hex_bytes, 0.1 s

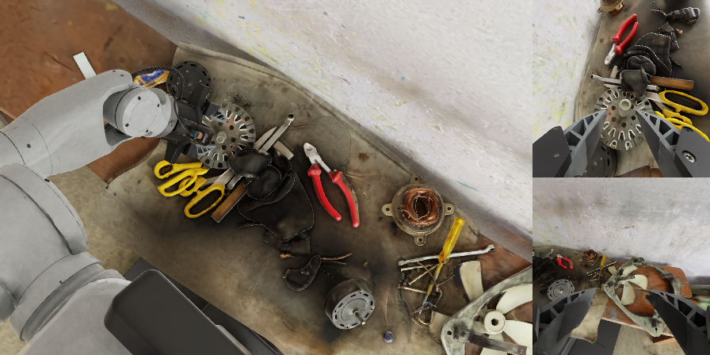R 363 1059 -165, 28 60 75, 93 3 -37, 79. L -96 1203 351, 51 86 5, -43 31 -85, 43. Camera 1313, 0 98 22, 100 0 0

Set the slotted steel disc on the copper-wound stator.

8008008008008008000007FB80683A81480080C855
